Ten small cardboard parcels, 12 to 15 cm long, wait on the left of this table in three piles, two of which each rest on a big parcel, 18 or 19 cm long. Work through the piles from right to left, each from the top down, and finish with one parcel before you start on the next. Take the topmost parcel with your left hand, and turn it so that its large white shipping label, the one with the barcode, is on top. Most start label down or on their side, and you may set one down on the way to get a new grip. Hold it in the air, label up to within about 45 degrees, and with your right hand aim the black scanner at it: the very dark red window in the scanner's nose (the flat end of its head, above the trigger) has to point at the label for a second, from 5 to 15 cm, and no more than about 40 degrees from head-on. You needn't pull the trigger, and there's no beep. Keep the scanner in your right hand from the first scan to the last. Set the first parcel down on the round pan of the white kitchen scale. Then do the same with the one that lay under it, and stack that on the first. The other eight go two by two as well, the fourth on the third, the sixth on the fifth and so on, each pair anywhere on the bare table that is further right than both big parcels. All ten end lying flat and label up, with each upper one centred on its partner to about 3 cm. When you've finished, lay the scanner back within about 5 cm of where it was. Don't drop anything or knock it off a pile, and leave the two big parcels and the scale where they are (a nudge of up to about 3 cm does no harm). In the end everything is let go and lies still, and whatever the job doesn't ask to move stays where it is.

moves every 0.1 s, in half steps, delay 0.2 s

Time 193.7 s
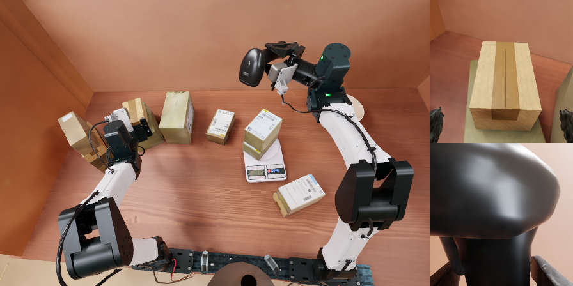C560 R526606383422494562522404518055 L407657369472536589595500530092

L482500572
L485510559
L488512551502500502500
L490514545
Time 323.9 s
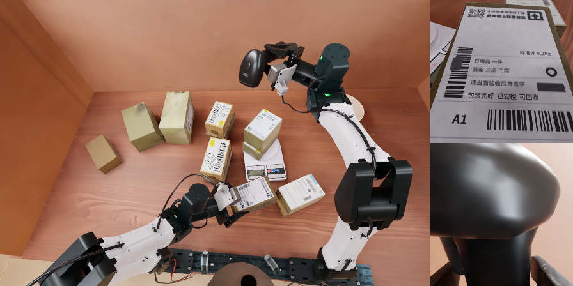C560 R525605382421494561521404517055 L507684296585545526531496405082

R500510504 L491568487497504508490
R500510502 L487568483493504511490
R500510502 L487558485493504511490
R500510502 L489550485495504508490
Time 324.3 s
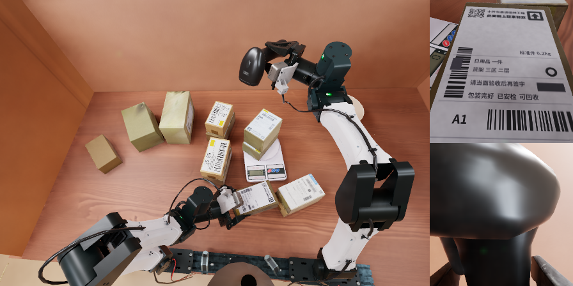C560 R525605383421493561521404517055 L508689296586544526530498405082

R500510502 L489544487497502508490
R500510502 L487544485495502508490
R500508502 L487544485495502508490
R500508502 L487544487497502508490
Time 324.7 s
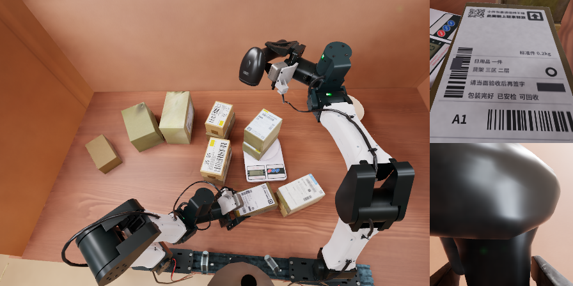C560 R525605383421493561521404517055 L508693296586544525529498404082

R500508502 L487538487495502508490
R500508502 L485532485495502508490
R500508502 L487524487497502508490
R500508502 L487524487497502508490
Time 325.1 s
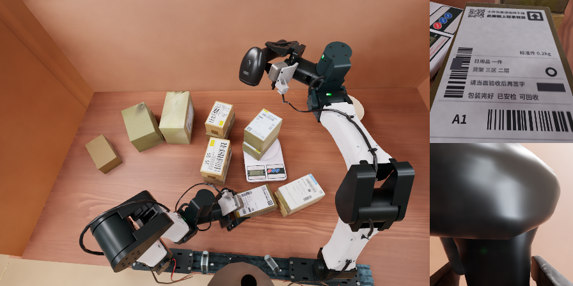C560 R526605383421493561521404517055 L508696296586544525529498404082

R500508502 L487524487497502508490
R498508502 L487524487497502508490
R498508502 L489520489497502506490
R498508502 L493514493
R498508502 L496508496
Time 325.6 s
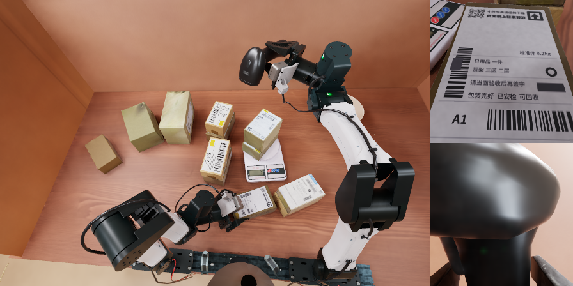C560 R526605383421493561521404517055 L507698295585547524529498404082

R498508502
R498506502
R500504500
R498504500
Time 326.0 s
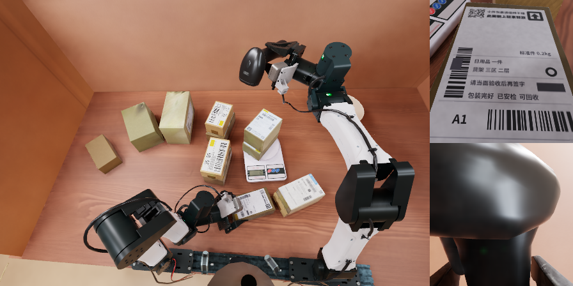C560 R526605383421494561521404518055 L506699294585548524528498404082

hold
hold
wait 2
L500498502500498500514
L502498502500500500511
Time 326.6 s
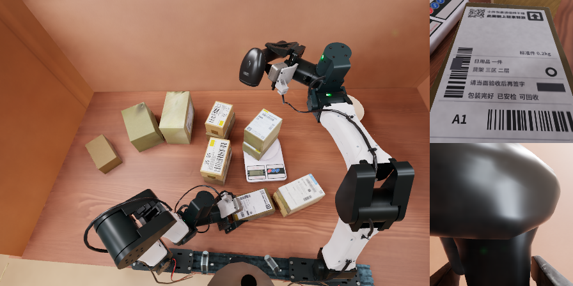C560 R526605383421494561521404518055 L506699294585548523528497404082

L500498502500498500508
hold
hold
hold
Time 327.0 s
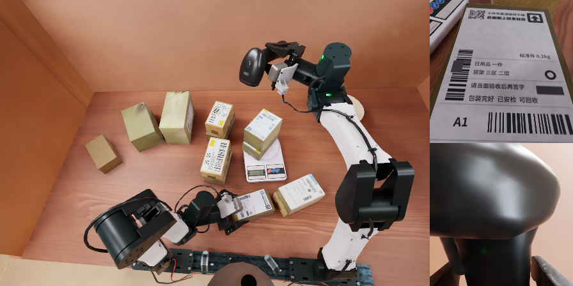C560 R526605383421494561521404518055 L506699293584550522528496404092

L500464502
L500430502
L511378513509498491500
L520354520513496487500
L510388523513480487500
L498426526513464487500
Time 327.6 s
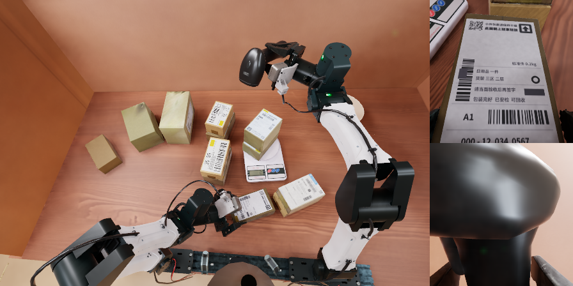C560 R526605383421494561521404518055 L505687292583552522528495404092

L471466531505452492500
L447484539500444496500
L426494545498440496500
L416494547498442496500
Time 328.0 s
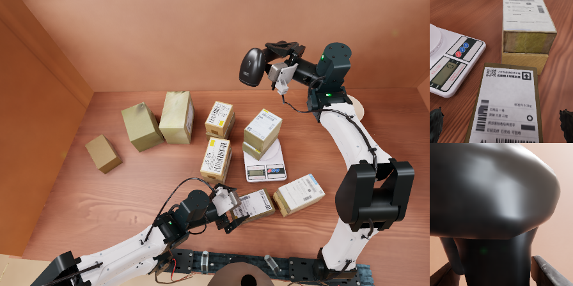C560 R526605383421494561521404518055 L503676295582543539543500410092

L433496538500456496500
L431496540500458496500
L423500541498458498500
L423506539498460500500
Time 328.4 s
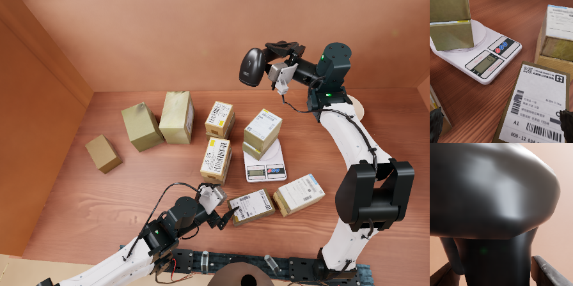C560 R526605383421494561521404518055 L493673300573539556562499421092

L423500539500462496500
L417502537498462498500
L417508533498464498500
L420504531498468498500
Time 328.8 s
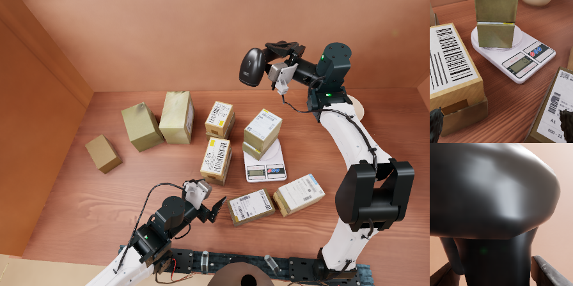C560 R526605383421494561521404518055 L478672307557538573580498439092

L422508529498470498500
L422510527498472498500
L424512525498476498500
L426516522496478500500
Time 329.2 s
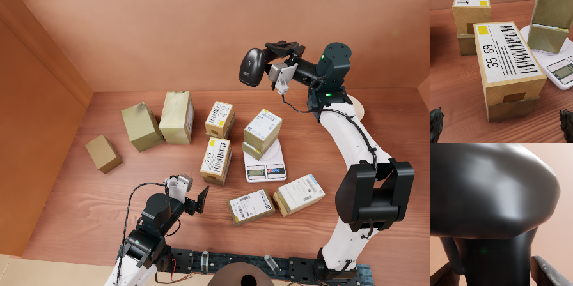C560 R526605383421494561521404518055 L463671314540536584591496459092

L427518520496478500500
L457518510496490500500
L457520510496488500500
L445520515496484502500
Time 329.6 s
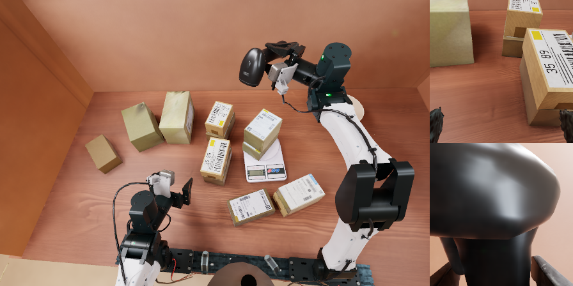C560 R526605383421494561521404518055 L451671317528536589596495472092

L427524520496478502500
L451524512494486501500
L451526510494486501500
L441522513496482500500
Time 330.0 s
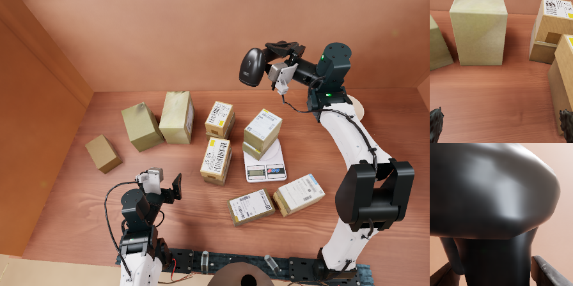C560 R526605383421494561521404518055 L441673321516536592599495485092

L423526515494476501500
L448528506492484501500
L448528506494484501500
L439522511498480502500
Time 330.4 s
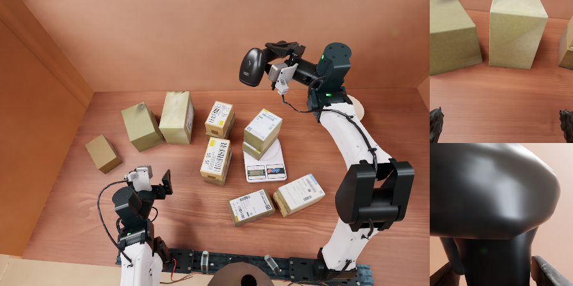C560 R526605383421494561521404518055 L430674323504536593600494498092

L421530513494474501500
L448530504492482499500
L444526505492480499500
L429514510498474502500
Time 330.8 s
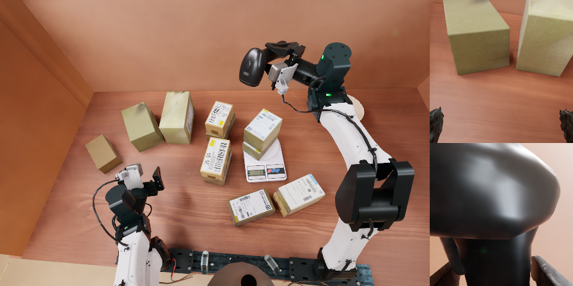C560 R526605383421494561521404518055 L420677326493537593599494509092

L411516514496466502500
L405516514496464502500
L399502519500462504500
L397498521502460504500
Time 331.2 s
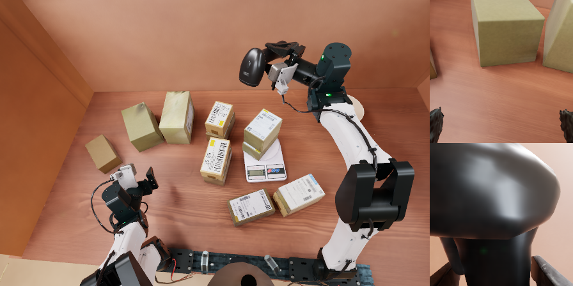C560 R526605383421494561521404518055 L408681328480538590597496524092

L397502519500460504500
L399502517500460502500
L407500514500462502500
L429498510502470502500
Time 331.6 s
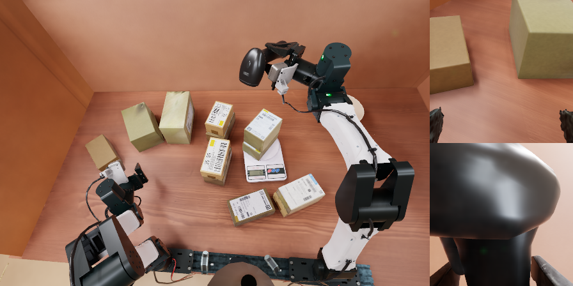C560 R526605383421494561521404518055 L394682332464537585592498540092

L436496507502472502500
L442498507502474502500
L444494507502474504500
L448496506502478502500
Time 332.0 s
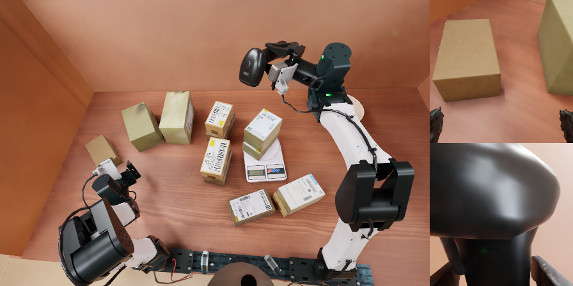C560 R526605383421494561521404518055 L387683333454536581587499550092

L454496504500480502500
L458496506502482502500
L462494503502484502500
L464498503502484502500
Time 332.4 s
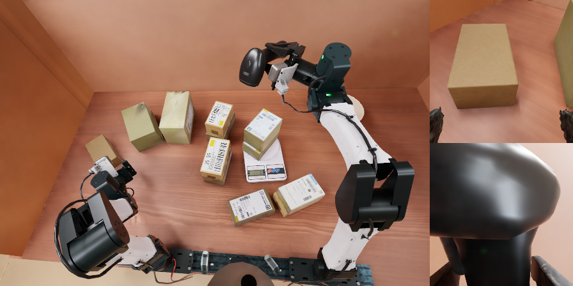C560 R526605383421494561521404518055 L382683334449536578584499555092

L464496505502484502500
L468498503502486502500
L474496502502488502500
L480496502500492500500
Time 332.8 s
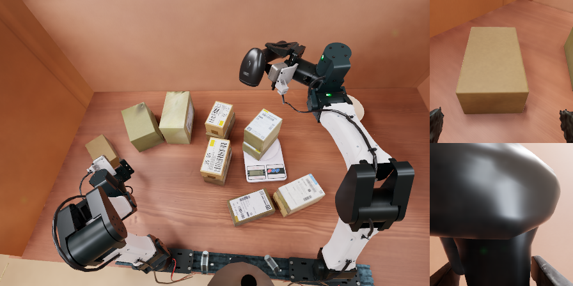C560 R526605383421494561521404518055 L380683335445535576581500559092

L482496502500492500500
L482496502502494500500
L484494501502494500500
L486498501
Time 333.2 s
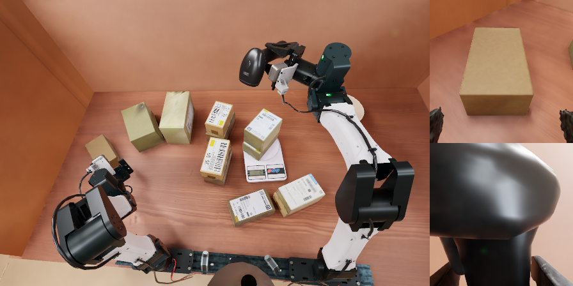C560 R526605383421494561521404518055 L378682335444535575580500560092

L492500501
L496504498
L498504498
hold
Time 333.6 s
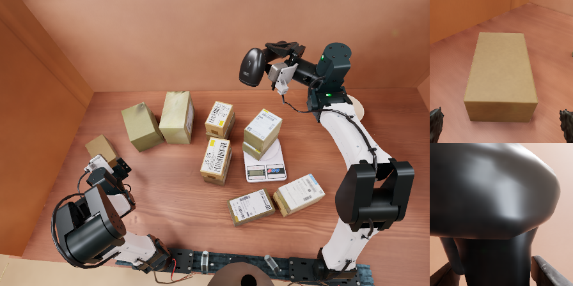C560 R526605383421494561521404518055 L377682335442534574579500561092

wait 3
L486500519
L473500536
L462500551
L462502551502500502500
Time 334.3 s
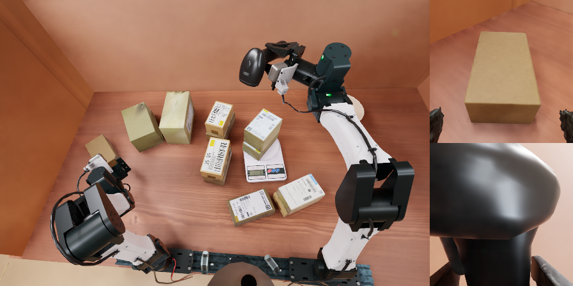C560 R526605383421494561521404518055 L374682339442535574579500562092

L466504547
L478504528
L484500523
L486504521
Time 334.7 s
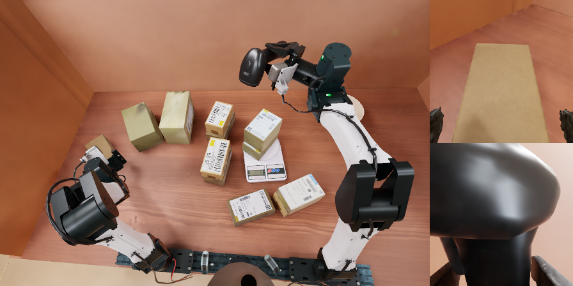C560 R526605383421494561521404518055 L369683346442534574579500562092

L484508521502500502500
L487510517
L489506515
L489502515
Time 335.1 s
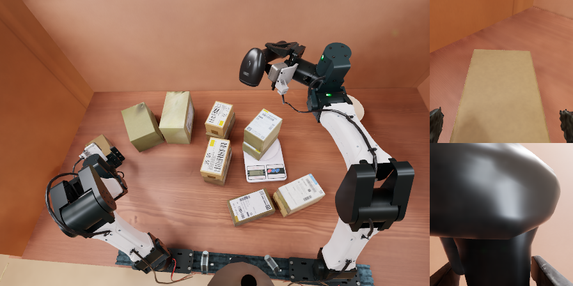C560 R526605383421494561521404518055 L366685349442534574579500562092

L489500515
L489502515
L493502511502500504500
L497500506
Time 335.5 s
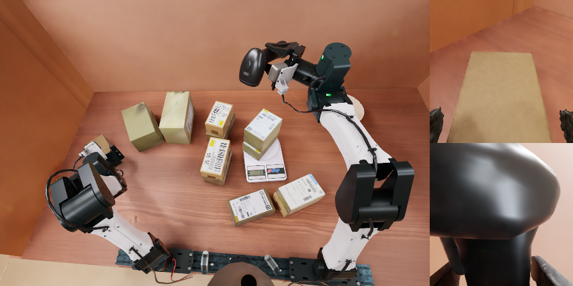C560 R526605383421494561521404518055 L365686352442534574579500562092

hold
hold
L498496502
hold
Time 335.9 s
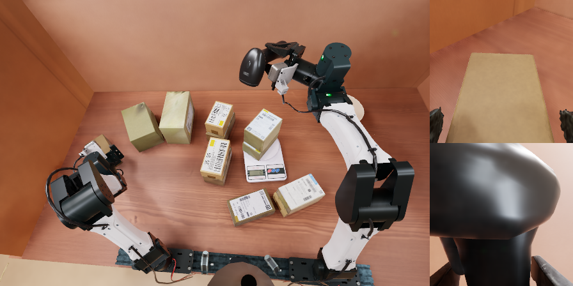C560 R526605383421494561521404518055 L364686352441533574578500562092

hold
hold
hold
L500502500
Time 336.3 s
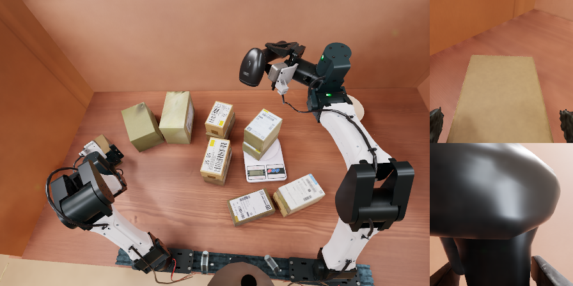C560 R526605383421494561521404518055 L364686352441532574578500562092

L500504500
L500506500
L500508498
L500510498
L500516498
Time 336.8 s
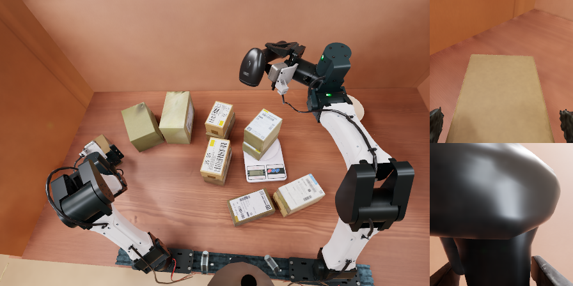C560 R526605383421494561521404518055 L364686352441532574578500562092

L502520498
L502522498
L502520496
L502514496
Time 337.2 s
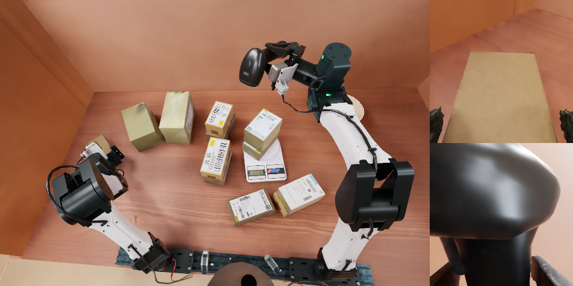C560 R526605383421494561521404518055 L364688353441531575578500562092

L502510496
L502506496
L502506496
L502506496
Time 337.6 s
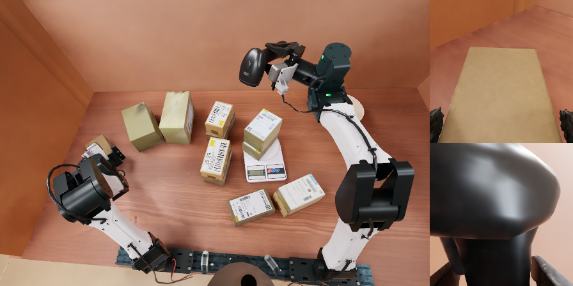C560 R526605383421494562521404518055 L363690353441531574578500562092

L502504496
L502504496
L502504496
L504504496
L504504498
L504504498
L504504498
L504504498
L504534498
L502562498
L504568496
L503546494494500497500
L502510498
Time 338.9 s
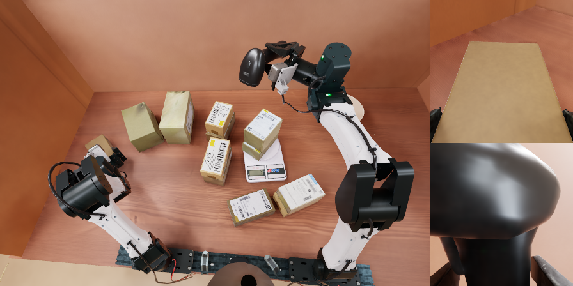C560 R526605383421494562521404518055 L364698352441532574578500562092

L498496502
hold
hold
hold
